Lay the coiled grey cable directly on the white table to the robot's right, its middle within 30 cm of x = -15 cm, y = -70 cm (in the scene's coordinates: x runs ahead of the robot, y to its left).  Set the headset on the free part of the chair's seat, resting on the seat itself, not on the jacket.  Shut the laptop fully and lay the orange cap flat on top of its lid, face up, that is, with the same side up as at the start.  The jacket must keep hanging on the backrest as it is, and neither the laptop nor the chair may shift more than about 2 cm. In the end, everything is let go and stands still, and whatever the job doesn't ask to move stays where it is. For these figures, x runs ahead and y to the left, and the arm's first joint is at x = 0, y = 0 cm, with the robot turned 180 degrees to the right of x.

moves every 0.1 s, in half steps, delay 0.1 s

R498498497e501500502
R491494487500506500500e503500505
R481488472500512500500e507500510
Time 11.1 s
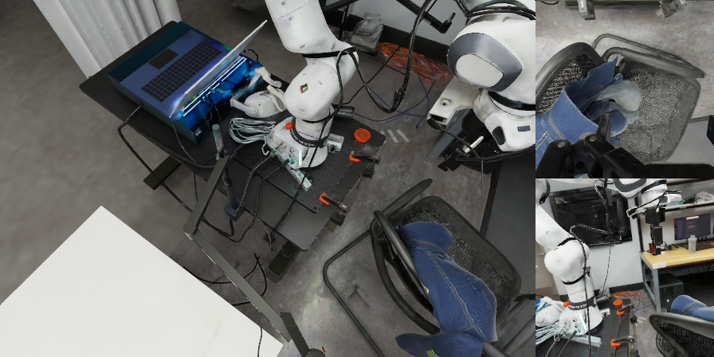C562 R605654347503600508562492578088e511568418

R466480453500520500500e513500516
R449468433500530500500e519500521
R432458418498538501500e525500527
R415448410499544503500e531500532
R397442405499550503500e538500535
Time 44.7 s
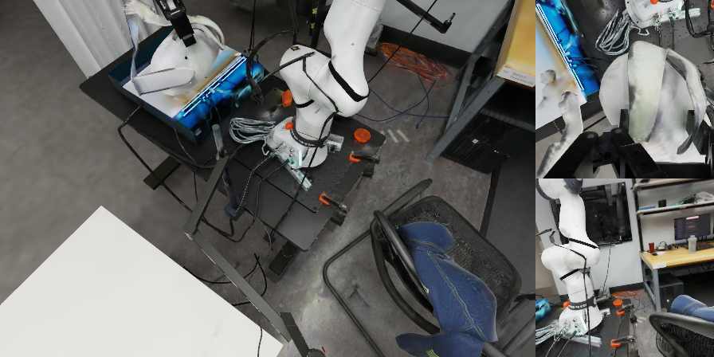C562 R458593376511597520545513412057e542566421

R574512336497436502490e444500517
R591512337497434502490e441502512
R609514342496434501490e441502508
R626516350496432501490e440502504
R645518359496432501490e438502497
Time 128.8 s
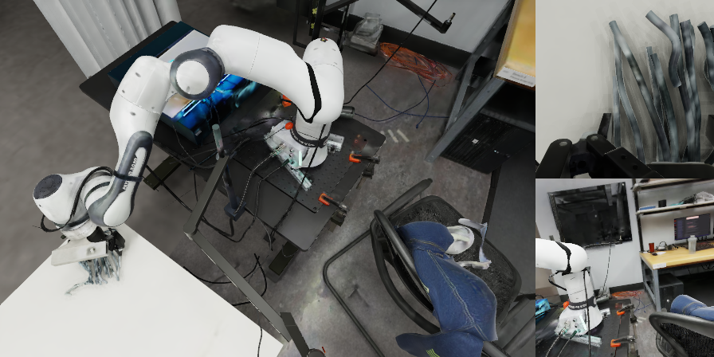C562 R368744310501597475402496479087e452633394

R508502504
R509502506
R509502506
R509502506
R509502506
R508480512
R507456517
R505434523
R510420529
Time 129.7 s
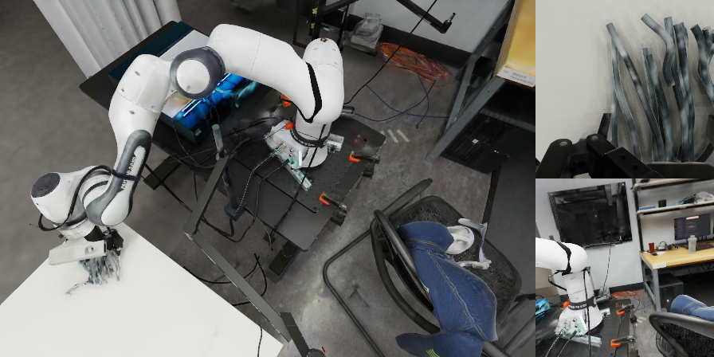C562 R367741310500597474402495480087e453631394

R520400537502500496500
R526386540501500494500
R533370543502498492500e534390537
R539360544503498493500e543384532
R539398537503496493500
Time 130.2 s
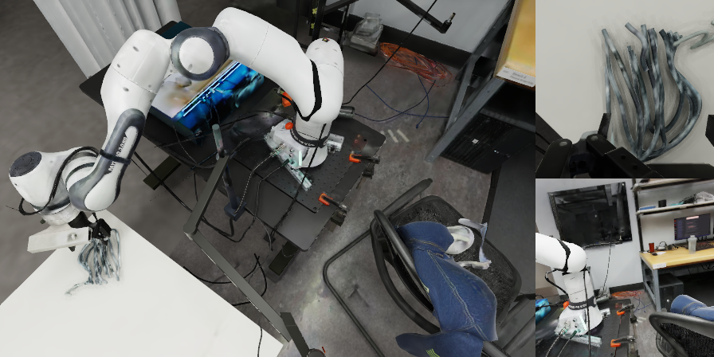C562 R365725313499596473402494481087e455621397

R537440531506496494500
R537482524506496494500
R532506515503496493500
R528512513501498494500
R520510513
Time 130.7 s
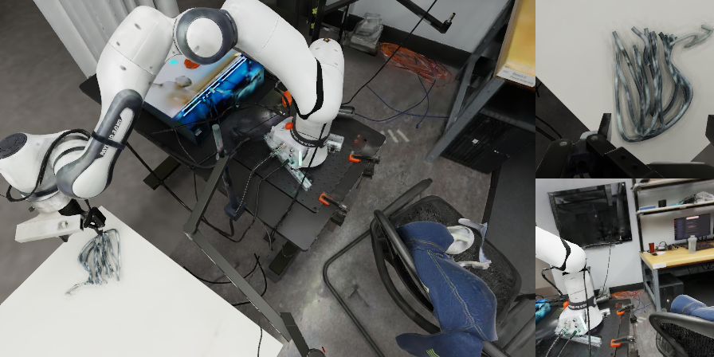C562 R367711316500597475402494480087e459610399

R517506511
R514502510
R513502508
R513502508
R513502508
R513502508
R513502508
R513500508
R511498505
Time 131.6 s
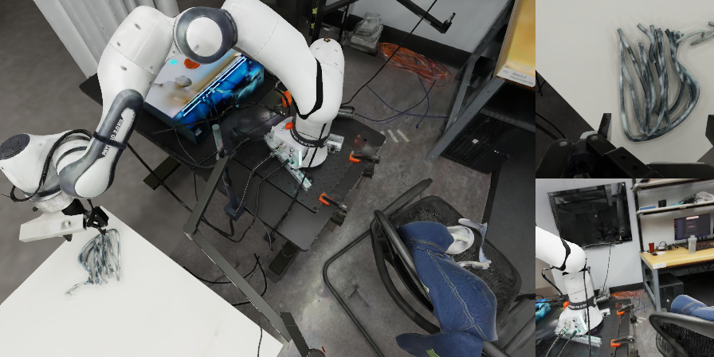C562 R368712317501597475402496480087e459610399

R508494502
R506494498
R505494497
R505494497
R503494498
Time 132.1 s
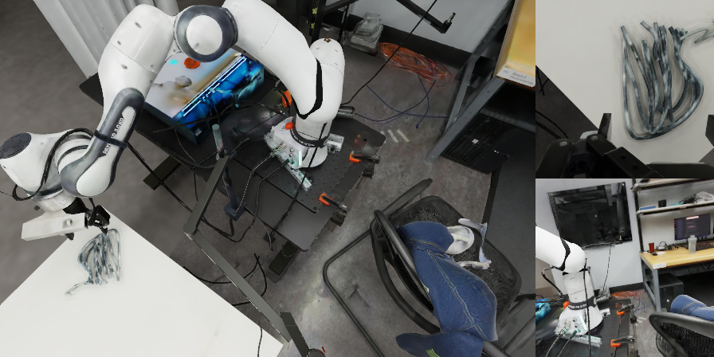C562 R369713318501597475402496480087e459609400

R503496498
R502496499
hold
hold
hold
R502496499
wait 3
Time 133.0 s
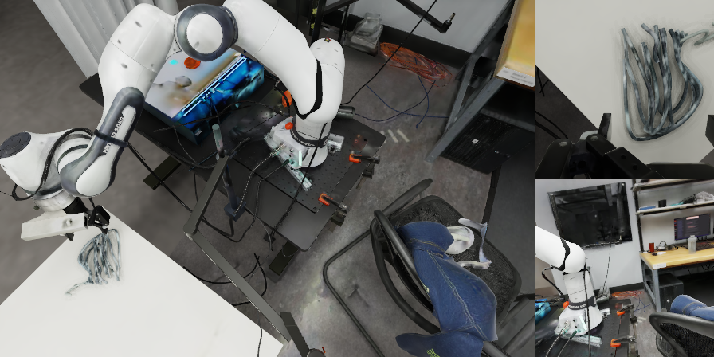C562 R370712317501597475402496480087e459609400

hold
hold
hold
hold
hold
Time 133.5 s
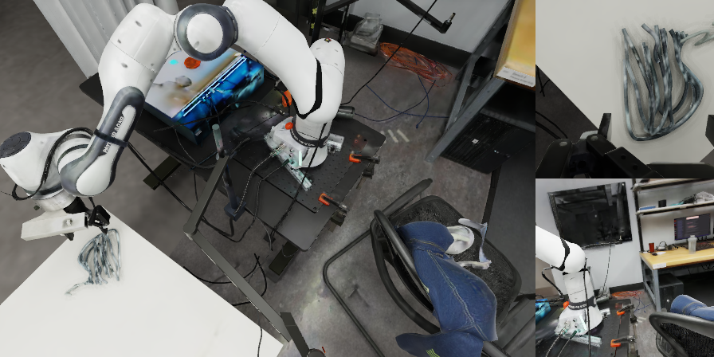C562 R370712317502597475402496480087e459609401

hold
hold
hold
hold
hold
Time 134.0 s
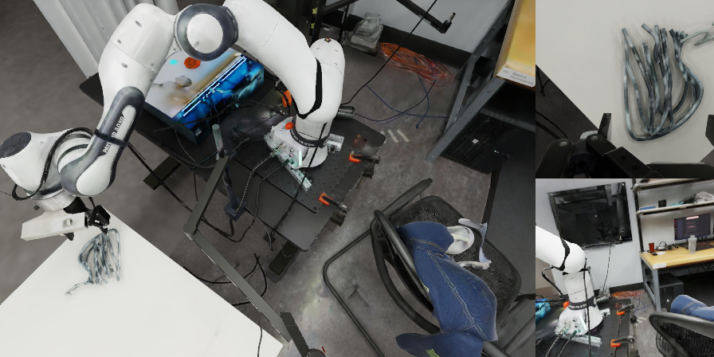C562 R370712317502597475402496480087e459609401

hold
hold
hold
hold
hold
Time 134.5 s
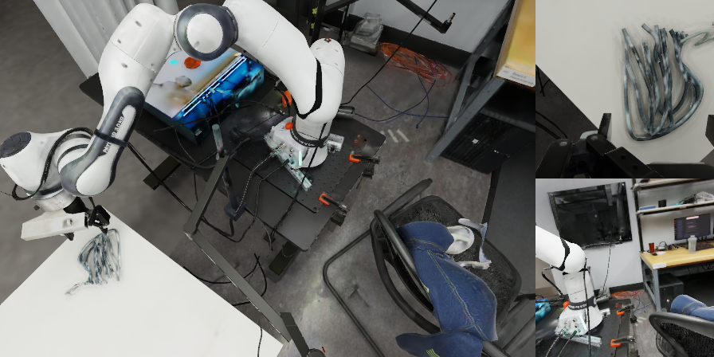C562 R370712317502597475402496480087e459609401

done
